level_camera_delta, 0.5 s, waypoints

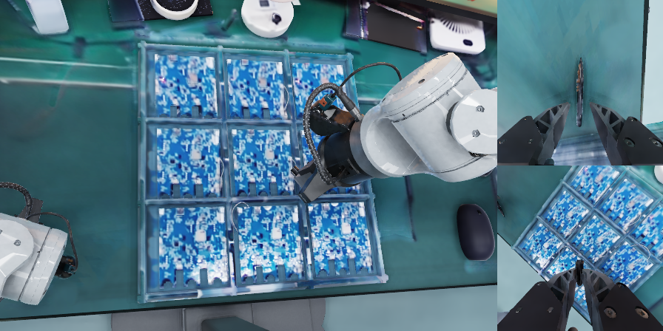R 208 544 150, -19 98 4, 71 11 70, 11. L -213 699 50, -25 97 8, -27 1 -96, 33. Camera 717, 21 94 28, 98 -22 0

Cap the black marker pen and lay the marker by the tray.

R500500500500500500489 L500504500500500499467
